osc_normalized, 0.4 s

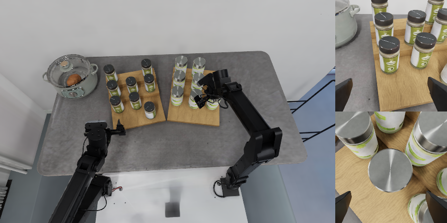R 405 -191 161, 42 31 -85, 60 -80 0, 88. L 271 262 189, 89 -1 -45, -1 -100 1, 88. Camera -97 15 976, 46 -3 -89, -6 -100 0

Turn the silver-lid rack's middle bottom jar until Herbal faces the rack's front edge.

[0.005, -0.001, -0.003, 0.008, -0.004, 0.008, -1.00, 0.000, 0.000, 0.000, 0.000, 0.000, 0.000, -1.00]
